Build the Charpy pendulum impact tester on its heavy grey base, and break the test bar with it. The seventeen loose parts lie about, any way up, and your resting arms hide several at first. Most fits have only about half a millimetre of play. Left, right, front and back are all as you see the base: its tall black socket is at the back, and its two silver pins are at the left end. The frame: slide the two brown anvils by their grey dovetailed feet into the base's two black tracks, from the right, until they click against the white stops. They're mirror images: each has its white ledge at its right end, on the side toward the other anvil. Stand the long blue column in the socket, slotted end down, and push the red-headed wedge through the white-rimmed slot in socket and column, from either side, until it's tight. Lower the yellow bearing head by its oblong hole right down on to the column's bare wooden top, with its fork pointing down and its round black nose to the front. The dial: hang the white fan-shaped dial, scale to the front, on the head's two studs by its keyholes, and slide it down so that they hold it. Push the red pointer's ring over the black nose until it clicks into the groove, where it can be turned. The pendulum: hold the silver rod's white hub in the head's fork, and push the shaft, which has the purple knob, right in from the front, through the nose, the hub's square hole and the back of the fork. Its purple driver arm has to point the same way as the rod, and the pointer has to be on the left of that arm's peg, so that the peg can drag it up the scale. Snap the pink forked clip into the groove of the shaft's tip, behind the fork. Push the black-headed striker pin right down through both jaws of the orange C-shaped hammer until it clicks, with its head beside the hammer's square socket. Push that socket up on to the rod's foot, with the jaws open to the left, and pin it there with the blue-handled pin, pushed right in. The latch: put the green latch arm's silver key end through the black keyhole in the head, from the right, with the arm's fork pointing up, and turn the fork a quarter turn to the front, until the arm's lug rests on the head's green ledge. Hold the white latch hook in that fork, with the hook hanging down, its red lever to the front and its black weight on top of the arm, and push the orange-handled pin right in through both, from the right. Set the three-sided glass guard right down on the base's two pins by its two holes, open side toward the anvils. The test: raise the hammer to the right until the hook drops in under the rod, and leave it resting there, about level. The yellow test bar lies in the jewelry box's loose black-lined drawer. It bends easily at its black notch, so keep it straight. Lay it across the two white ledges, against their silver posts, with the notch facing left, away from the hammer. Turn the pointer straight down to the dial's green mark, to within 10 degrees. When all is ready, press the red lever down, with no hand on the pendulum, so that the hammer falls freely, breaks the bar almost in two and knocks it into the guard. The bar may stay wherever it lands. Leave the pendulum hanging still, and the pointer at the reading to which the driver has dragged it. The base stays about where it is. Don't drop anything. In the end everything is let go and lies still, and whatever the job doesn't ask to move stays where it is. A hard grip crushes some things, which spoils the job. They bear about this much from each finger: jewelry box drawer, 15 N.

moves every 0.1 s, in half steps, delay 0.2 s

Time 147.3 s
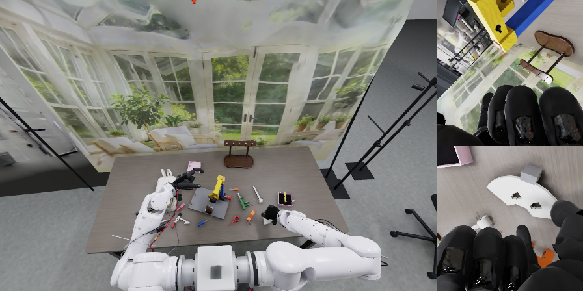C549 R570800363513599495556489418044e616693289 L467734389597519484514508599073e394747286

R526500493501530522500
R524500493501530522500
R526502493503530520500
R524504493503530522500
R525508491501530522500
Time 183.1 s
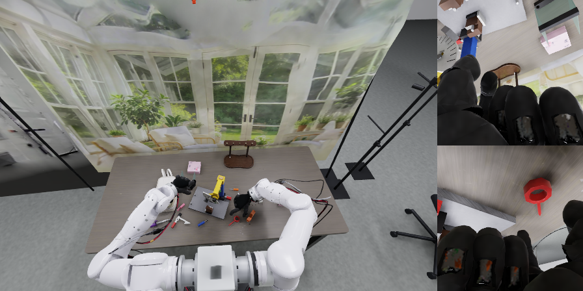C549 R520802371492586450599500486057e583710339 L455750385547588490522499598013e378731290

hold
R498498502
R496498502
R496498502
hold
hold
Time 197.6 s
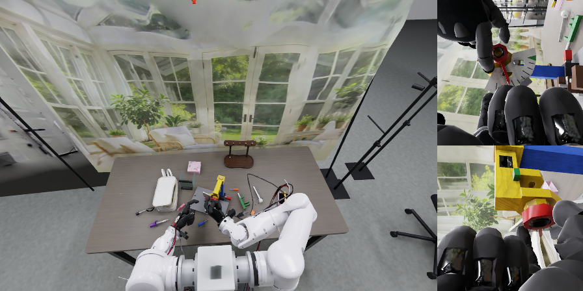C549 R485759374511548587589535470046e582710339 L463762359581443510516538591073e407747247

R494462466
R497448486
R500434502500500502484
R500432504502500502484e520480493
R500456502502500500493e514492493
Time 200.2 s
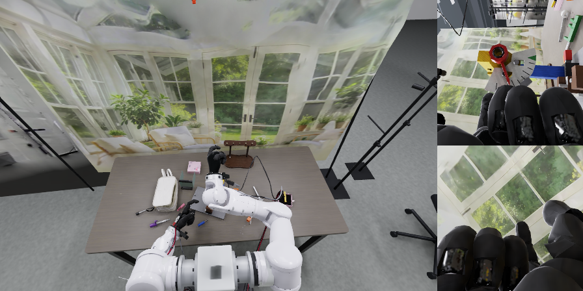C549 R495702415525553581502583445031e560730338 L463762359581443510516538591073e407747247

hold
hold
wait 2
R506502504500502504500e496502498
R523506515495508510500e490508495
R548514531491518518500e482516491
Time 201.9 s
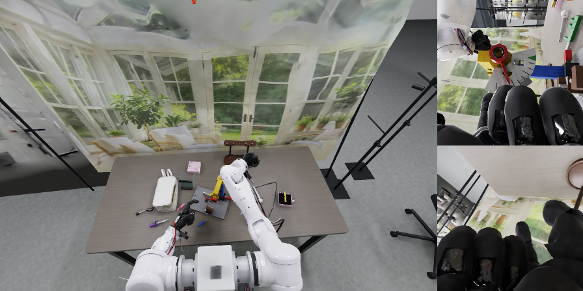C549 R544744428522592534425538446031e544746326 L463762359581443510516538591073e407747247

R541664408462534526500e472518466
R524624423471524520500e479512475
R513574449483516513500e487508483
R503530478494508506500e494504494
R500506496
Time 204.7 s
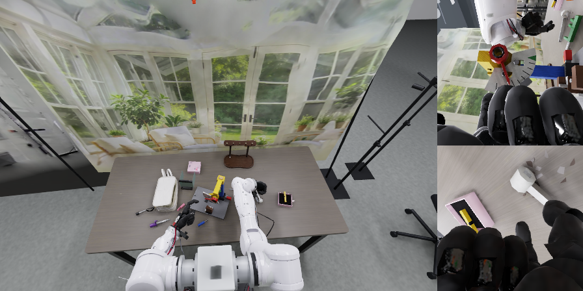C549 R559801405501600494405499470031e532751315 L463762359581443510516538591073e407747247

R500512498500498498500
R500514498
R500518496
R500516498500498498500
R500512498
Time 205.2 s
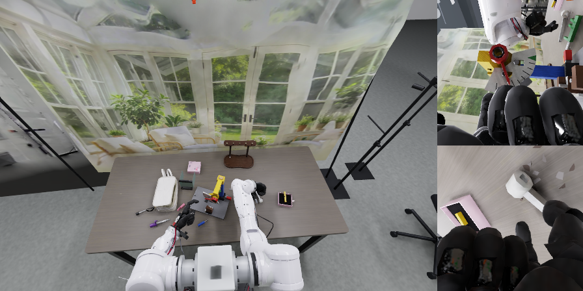C549 R559805405502600495405500469031e532752314 L463762359581443510516538591073e407747247

R500514498
R500514498
R500516498
R500510500
R502512498
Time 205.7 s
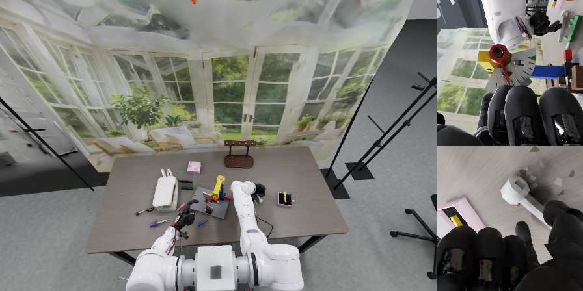C549 R559809405503600495405501468031e532752314 L463762359581443510516538591073e407747247

R502512502
R502514500
R502508500
R502504500500500500487
R502504502500500500487
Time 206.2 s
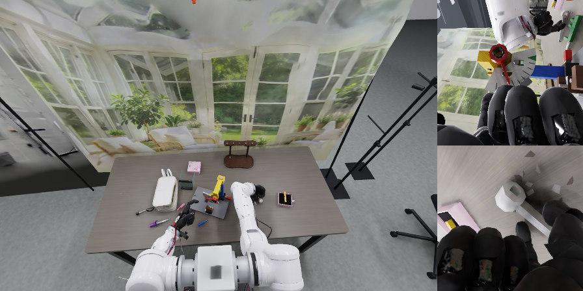C549 R559812404503600494405501468031e532752314 L463762359581443510516538591073e407747247

R500506502500500500495
R500506502
hold
Re490498497
Re490498497
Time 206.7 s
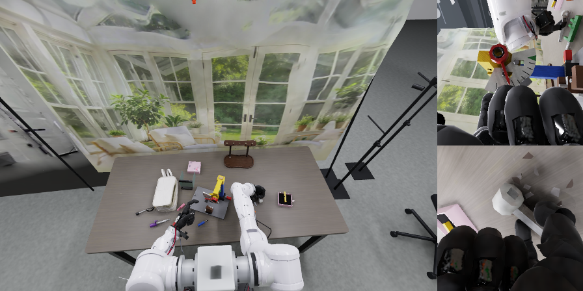C549 R559813404503600494405501468018e532752314 L463762359581443510516538591073e407747247

hold
hold
hold
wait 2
R500498500500500500482
R500498500500500500482
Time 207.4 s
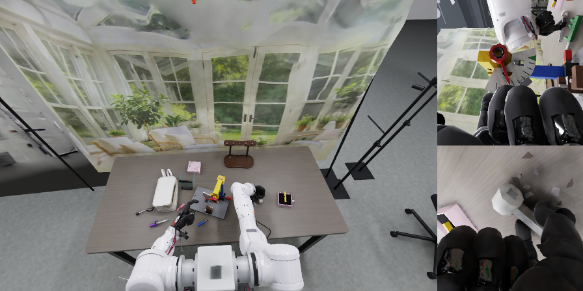C549 R559813404503600494405501468018e531751315 L463762359581443510516538591073e407747247

hold
hold
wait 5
R500488500 L474514501499500514466
R500476500 L446528499498500528466
R500478502 L452524501499500522485
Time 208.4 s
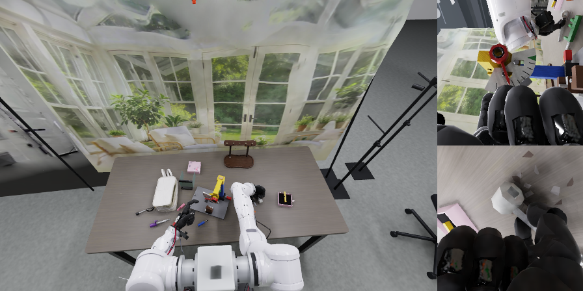C549 R559813404503600494405501468007e531751315 L463762359581443510516538591073e407747247

R500472500 L454522499499500522500
R500462498 L444530499496500530500
R498468502 L452522501499500524500
R498486502 L452522499499500522500
L444530499498500528500
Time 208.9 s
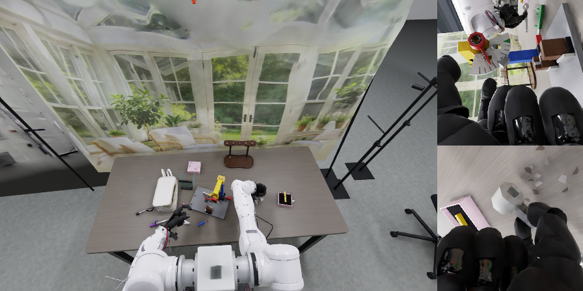C549 R560806404503600494405501468007e531752314 L451769359592462510508542590039e399742247

L452524499499500524500
L452524501499500524500
L442530499498500530500
L452522501499500522500
L452522499499500522500
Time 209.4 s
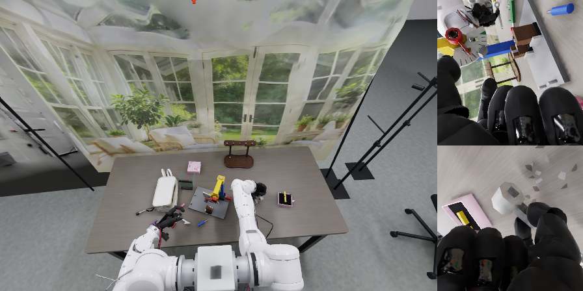C549 R559804404503600494405501468007e531752313 L439775359598484510499544590039e392737247

L442532499496500530500
L452522501499498524500
L452522501499500522500
L444530499498502528500
L454522499499500522500
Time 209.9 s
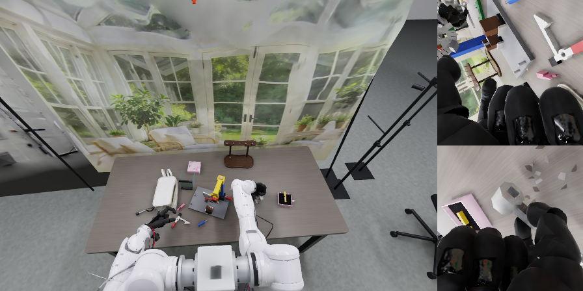C549 R559804404503600494405501468007e531752313 L427781359599505510489544589039e387733247

L454520499499500522500
L442530499498500530500
L450520501499498524500
L452522499499500522500
L444528499498502528500
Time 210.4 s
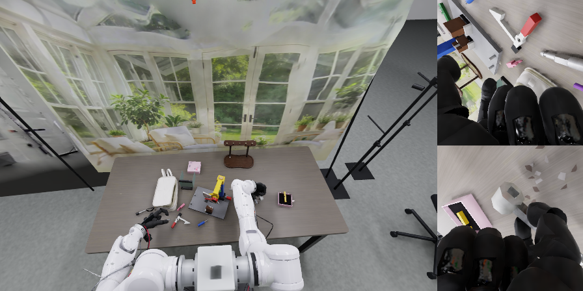C549 R559804404503600494405501468007e531752313 L416787359596525509481541589039e384729248

L454520501499500522500
L454520501499498522500
L442530499498500530500
L454522499499500522500
L458518500499500520500
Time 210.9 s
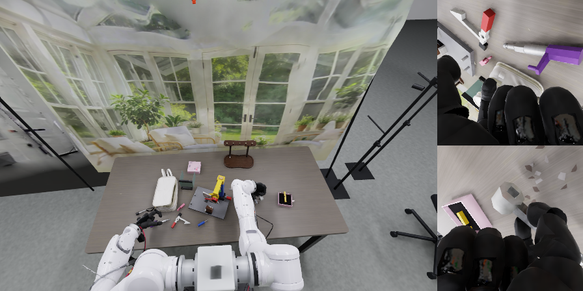C549 R559804404503600494405501468007e531752313 L405793359590544508474538589039e381727249

L454522499499500522500
L452522501499500522500
L472512500499500514500
L480508501499500510500
L478510501499500512500
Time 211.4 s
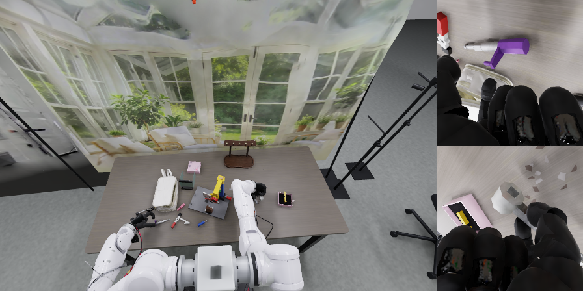C549 R559804404503600494405501468007e531752313 L392799358578562507466533588039e379724251

L476512501499500512500
L482510501500500508500
L484508499500500508500
L486508499500500508500
L486508499500500508500
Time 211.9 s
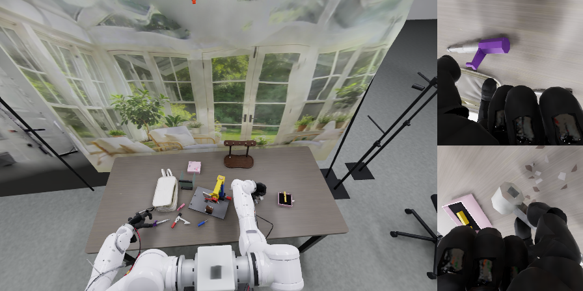C549 R559804404503600494405501468007e531752313 L388801358573568507464530588039e378724251

L486508499500500506500
L490506501500500504500
L494502502
hold
hold
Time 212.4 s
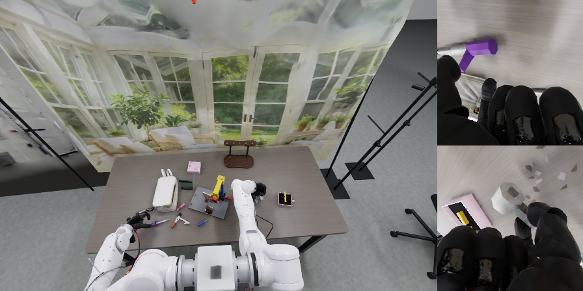C549 R559804404503600494405501468007e531752313 L385802358569572506462528588039e378723252

hold
L502506500
L506510500502502502500
L508514500504502502500
L508514500504502500500
L508512500
L508512500504502500500
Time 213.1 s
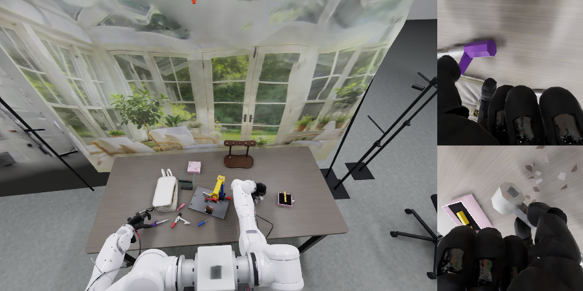C549 R559804404503600494405501468007e531752313 L386804359568573507463526589039e378724252

L508512500
L510514499504502498500
L510514501
L506512500
L506510500
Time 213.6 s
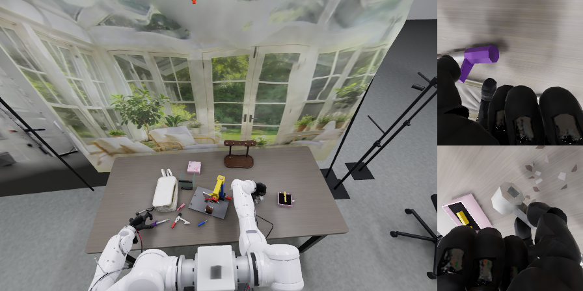C549 R559804404503600494405501468007e531752313 L387807359569572508464523591039e379726253

L508512500
L510516501
L506510500
L506510500
L506512500
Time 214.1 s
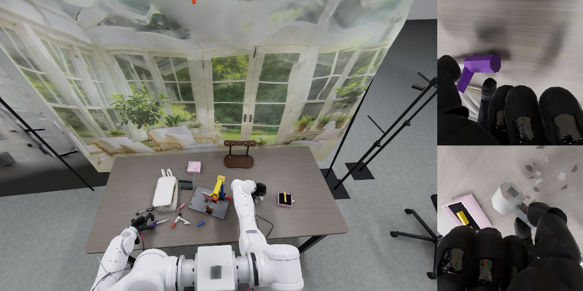C549 R559804404503600494405501468007e531752313 L389810359569572508465523591039e380728253

L508516500
L506510500
L504506500502500500488
L504506500502500500488
L504508500500500500495
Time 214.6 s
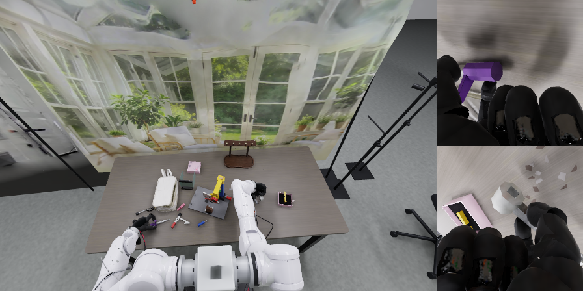C549 R559804404503600494405501468007e531752313 L390812359569572509465523591036e381730254

L506506500
L504504500
L502504498
L502504496
L502504496
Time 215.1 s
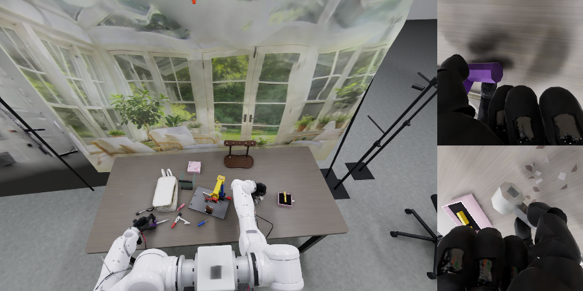C549 R559804404503600494405501468007e531752313 L390813360569572509465522591028e382731254

L502504496
L502504496
L500500500
hold
L500498498
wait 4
L498498500500500500473
L498498500502500500473
L498498502502500500486
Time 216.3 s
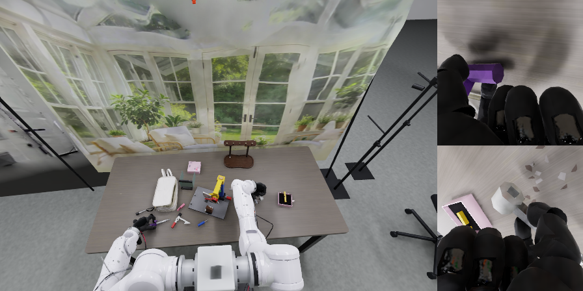C549 R559804404503600494405501468007e531752313 L391813359569572509465523591028e381730254

L500498502500500500486
L500498502500500500486
hold
hold
hold
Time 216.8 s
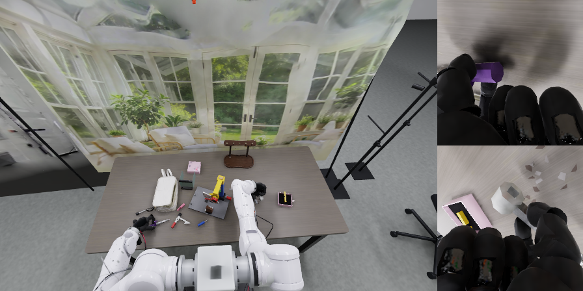C549 R559804404503600494405501468007e531752313 L390813359569572509465523591018e381730254

hold
hold
L500500500500500500522
L500500500500500500522
L500500500500500500515
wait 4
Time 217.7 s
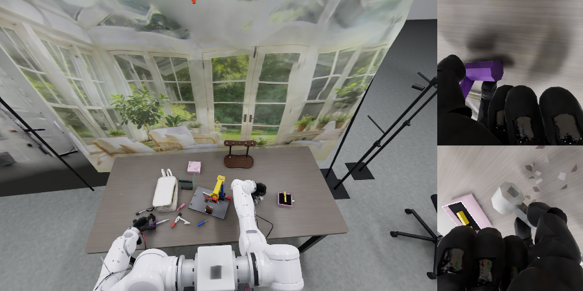C549 R559804404503600494405501468007e531752313 L390813359569572509465522591033e381730254

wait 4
L496498498508498496500
L490498495519498491500
L485504487519496489500
L483506485519494489500
L485502489519496491500
L487504489519496491500
L486502491519496489500
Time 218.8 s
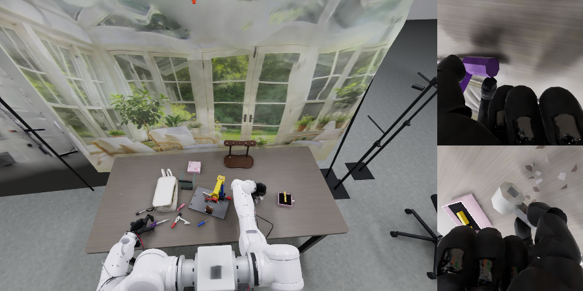C549 R559804404503600494405501468007e531752313 L388811359574564521464510593033e384733252

L489506489519496489500
L492508494510496495492
L500510496502498498492
L504508498
L504508498
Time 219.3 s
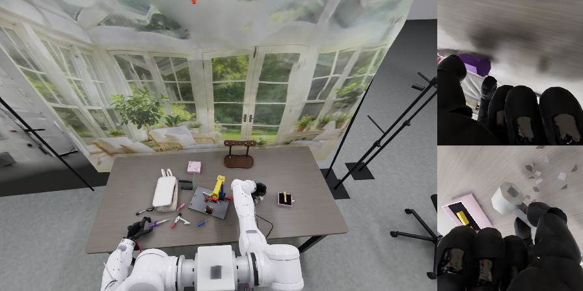C549 R559804404503600494405501468007e531752313 L386811357577555532462499592030e387736253

L504506498
L504504498
L502504498
L502504498
L502504498
L502504498
hold
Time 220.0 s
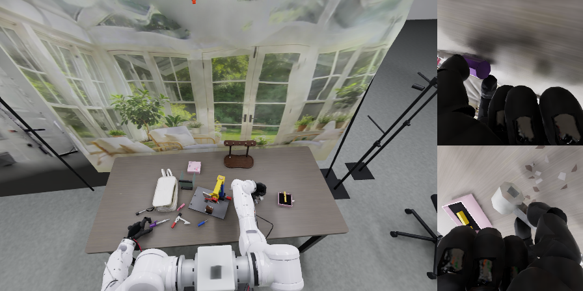C549 R559804404503600494405501468007e531752313 L386812357577555532462499593028e388737253

hold
hold
hold
L500500500500500500474
L500500500500500500474
L500500500500500500487
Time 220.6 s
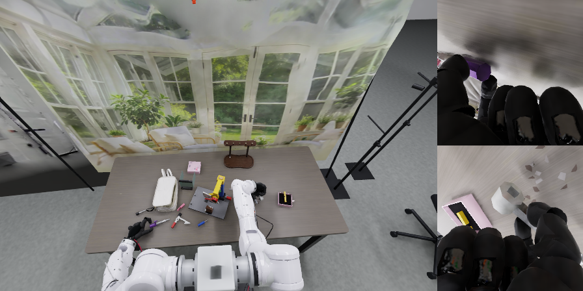C549 R559804404503600494405501468007e531752313 L386812357577555532462500593022e388737253

L500500500500500500487
L500500500500500500487
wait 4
L500486500
L500472500
L498454500
L498446500
L498466500
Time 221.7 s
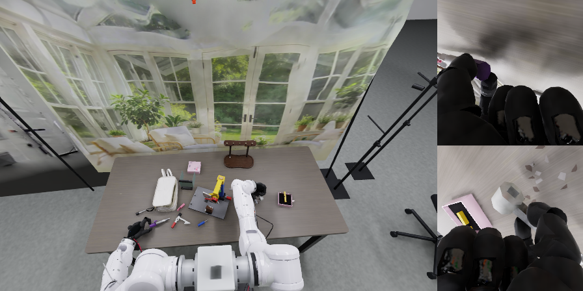C549 R559804404503600494405501468007e531752313 L386809357578554532462500593016e387735252

L498486500
hold
hold
L496498502
L498498502
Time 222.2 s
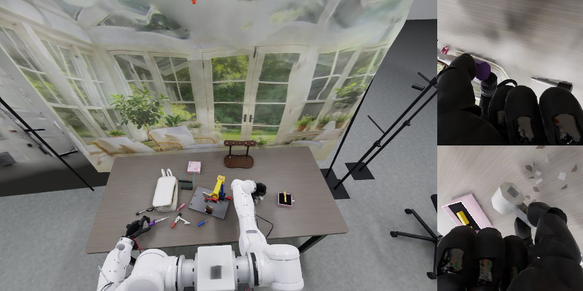C549 R559804404503600494405501468007e531752313 L387804357578555532462500593016e385732249

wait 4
R500470502
R498440502
R496422508
R493422510
R493422510
R496420508
R496450508
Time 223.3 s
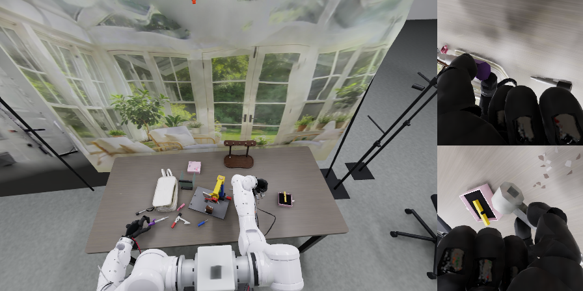C549 R559790404503600493405501468007e530751314 L386803357577555532462500593016e385732249

R496480506e484496501
Re484498497
R496502500
hold
hold
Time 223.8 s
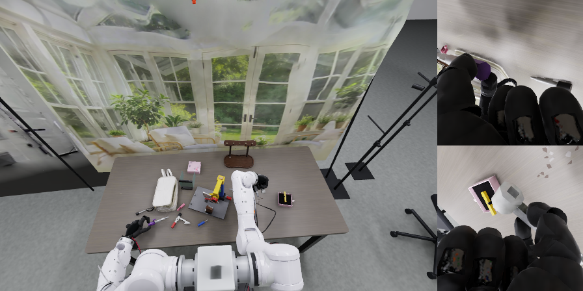C549 R559782405503600494405501468007e528750316 L386803357577555532462500593016e385732249

R501488510504498498496e504500502
R508456535510494497496e519496517
R518406569522488495496e540488536
R529352598533482490496e561476556
R532308610539476484496e580464567
R528272606541470478496e596448574
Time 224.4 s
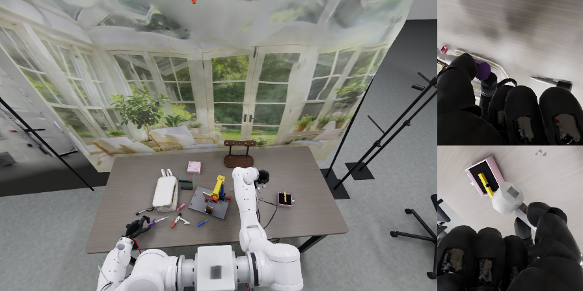C549 R560771414504600504407506463007e534748320 L386803357577555532462500593016e385732249

R525250594542466474496e608430574
R520240571540466468496e618412569
R520246543534468462496e625398555
R521266517526470457496e626386537
R526296493518472457496e625380517
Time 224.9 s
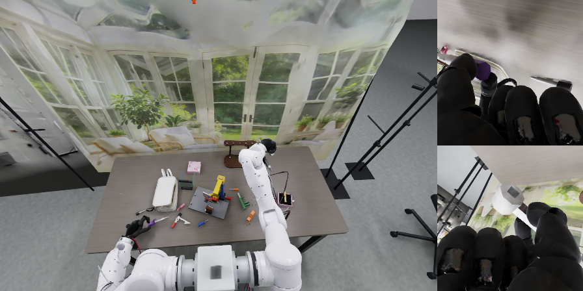C549 R564717436516591537425536444007e558732336 L386803357577555532462500593016e385732249

R535330476510478457496e620382495
R548366463502486460496e610386476
R559400455496492466496e598398461
R567428450494498472496e585412449
R567452450491500477496e569430446
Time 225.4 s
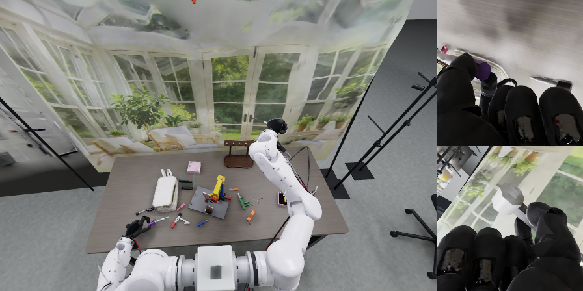C549 R571676433534580549455560434007e586706337 L386803357577555532462500593016e385732249

R559470455491502483496e555448449
R548480465493502490496e538462460
R529490478496502494496e521478475
R513492491e509490490
hold
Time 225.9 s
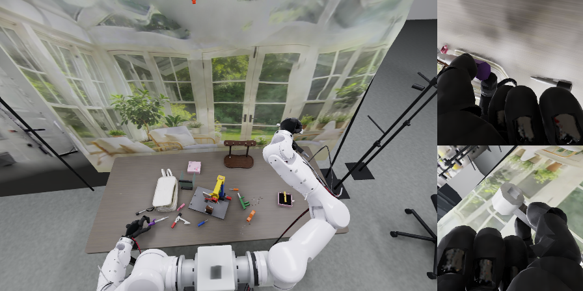C549 R584668423546578543464560429007e601691327 L386803357577555532462500593016e385732249

hold
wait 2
R504498496498500500496e502496496
R517500487494500498496e513488485
R540502470490502495496e526480463
R561506451486506495496e535474444
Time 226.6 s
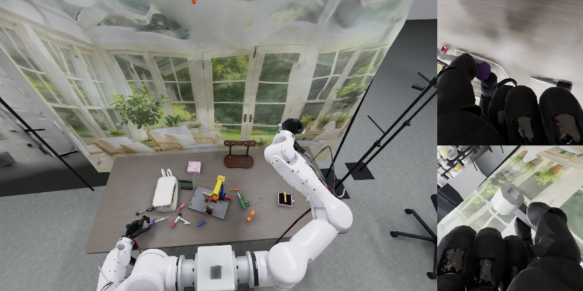C549 R585668422546578542465559428007e603690324 L386803357577555532462500593016e385732249

R580516434482508499496e542472424
R593532417476508503496e545476404
R602550398473510509496e544488388
R599572381471510518496e537504376
R583596372468508530496e527524371
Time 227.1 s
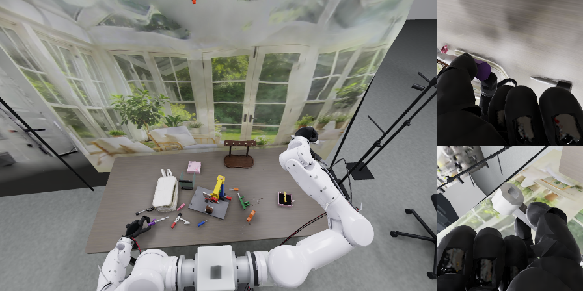C549 R601675407546585525461545420007e611685307 L386803357577555532462500593016e385732249

R560614367470506540496e515546373
R523628371473500549496e503568378
R483634383479494557496e488586391
R443628401484488563496e477598409
R412610419488484565496e466602428
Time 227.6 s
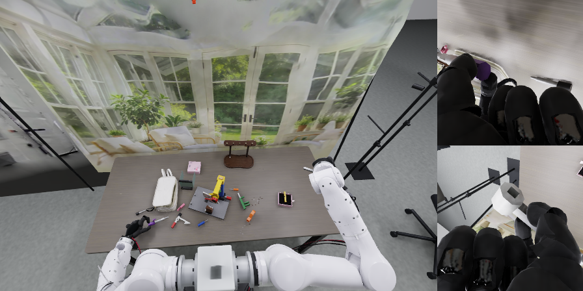C549 R613703376515599499452506413007e616694278 L386803357577555532462500593016e385732249

R393586438495480562496e461600450
R388560456499478556496e458592466
R398538470503478548496e461578480
R419520481504484536496e469558488
R449508489503490522496e478536495
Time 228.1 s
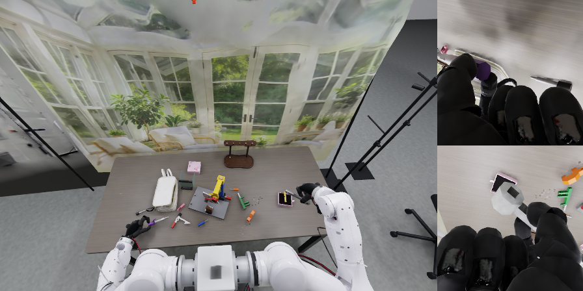C549 R589726358464593489472478406007e608716263 L386803357577555532462500593016e385732249

R478502497502496508496e490516497
hold
hold
hold
hold
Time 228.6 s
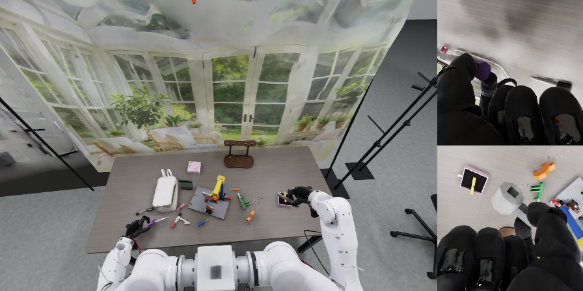C549 R580728357452587488481476405007e604723262 L386803357577555532462500593016e385732249

R504500504502502500496e500500500
R513498517504506498496e504492500
R526496538508510494496e512480505
R541492556511514489496e520468509
R554490571515518485496e525460515
R563484584519518481496e527452518
R571480594523518475496e529446524
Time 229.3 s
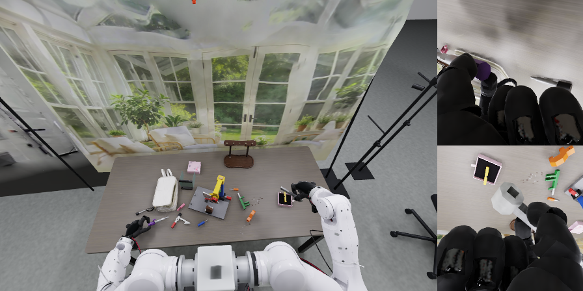C549 R587726366457590499472486405007e607719263 L386803357577555532462500593016e385732249

R574472602528518470496e528440530
R572464608530514466496e526438536
R564456610534508460496e524438543
R552448609537504456496e519440549
R534444606535498454496e515442553
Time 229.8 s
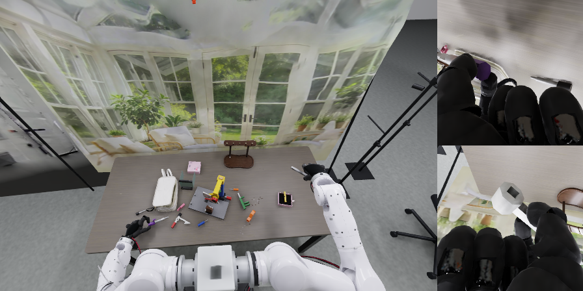C549 R605717392483594530458520412007e613706270 L386803357577555532462500593016e385732249

R514440603535490452496e511446559
R492440598535486452496e507450560
R473448589533482454496e503456560
R454456578529478456496e499464558
R444464565524476459496e495472552
